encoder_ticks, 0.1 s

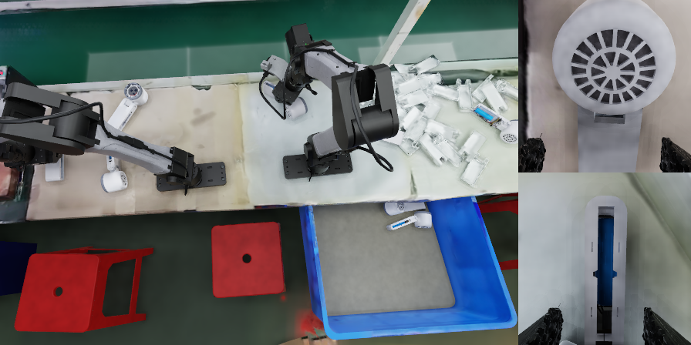R joints 10 75 37 -38 -12 -41, 230 -110 41, 19 24 -95, 79 -62 0, 52. L joints 82 120 91 -57 15 80, 95 589 51, 26 4 -96, 4 -100 -3, 73. Camera -247 12 859, 27 -3 -96, -10 -100 0
2163,2905,2473,1613,1913,1581,52,2984,3412,3083,1405,2214,2953,73

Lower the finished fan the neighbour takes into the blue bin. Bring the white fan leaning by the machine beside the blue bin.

2166,2933,2465,1641,1914,1587,53,2978,3445,3074,1421,2212,2958,74
